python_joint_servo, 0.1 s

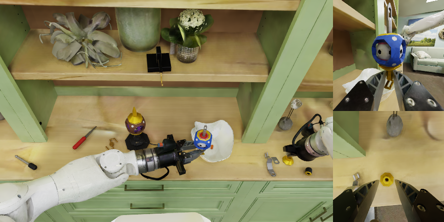R joints -3 -17 -17 -69 96 52 1, 494 -521 51, 34 -3 -94, -9 -100 0, 41. L joints 30 -54 5 -83 -67 -23 -24, 465 -144 162, 24 -97 -2, -97 -24 1, 14. Camera 2 2 909, 65 -4 -76, -3 -100 2
right.servo_j([-0.059, -0.297, -0.292, -1.196, 1.684, 0.901, 0.021])
right.gripper.move(0.041)
left.servo_j([0.517, -0.945, 0.083, -1.441, -1.165, -0.397, -0.411])
left.gripper.move(0.014)

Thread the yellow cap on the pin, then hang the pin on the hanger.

right.servo_j([-0.091, -0.322, -0.295, -1.169, 1.713, 0.870, 0.006])
right.gripper.move(0.039)
left.gripper.move(0.000)
